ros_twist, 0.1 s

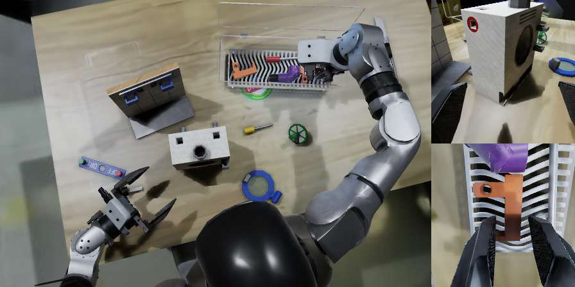R 277 -328 36, 14 22 -96, 87 -49 1, 26. L 202 94 90, 24 -96 -15, -97 -25 1, 80. Camera 100 19 931, 15 -8 -99, -46 -89 0

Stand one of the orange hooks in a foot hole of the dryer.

right_twist: {linear: {x: -0.006, y: 0.005, z: 0.002}, angular: {x: 0.03, y: -0.01, z: 0.04}}
right_gripper: {position: 0.000}
left_twist: {linear: {x: 0.000, y: 0.000, z: 0.000}, angular: {x: 0.00, y: 0.00, z: 0.00}}
left_gripper: {position: 0.080}
